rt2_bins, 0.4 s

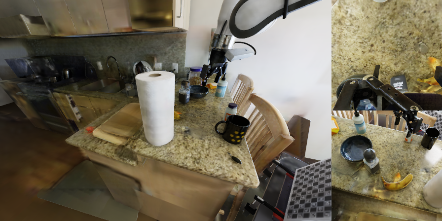R 577 31 184, 14 -4 -99, 16 99 -1, 87. Camera 280 559 378, 67 -52 -53, -63 -78 -2

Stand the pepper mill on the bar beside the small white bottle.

0 200 120 131 126 118 129 1
